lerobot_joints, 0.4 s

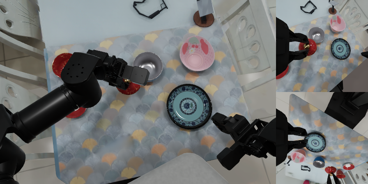R joints 24 -112 29 -152 8 35 6, 263 -271 122, 40 23 -88, 77 44 47, 12. L joints -70 31 -84 -96 -3 32 -66, 469 4 139, 1 -31 -95, -86 49 -17, 26. Camera 180 31 1091, 24 -5 -97, -20 -98 0
{"right_j1.pos": 24.3, "right_j2.pos": -112.5, "right_j3.pos": 28.9, "right_j4.pos": -152.2, "right_j5.pos": 8.5, "right_j6.pos": 35.2, "right_j7.pos": 5.7, "right_grip.pos": 13, "left_j1.pos": -69.7, "left_j2.pos": 30.6, "left_j3.pos": -83.6, "left_j4.pos": -95.8, "left_j5.pos": -2.6, "left_j6.pos": 31.8, "left_j7.pos": -66.3, "left_grip.pos": 29}

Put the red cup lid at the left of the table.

{"right_j1.pos": 40.7, "right_j2.pos": -105.3, "right_j3.pos": 9.1, "right_j4.pos": -153.2, "right_j5.pos": 17.5, "right_j6.pos": 45.0, "right_j7.pos": 20.8, "right_grip.pos": 14, "left_j1.pos": -64.6, "left_j2.pos": 53.4, "left_j3.pos": -82.3, "left_j4.pos": -118.4, "left_j5.pos": -2.7, "left_j6.pos": 31.4, "left_j7.pos": -64.2, "left_grip.pos": 0}
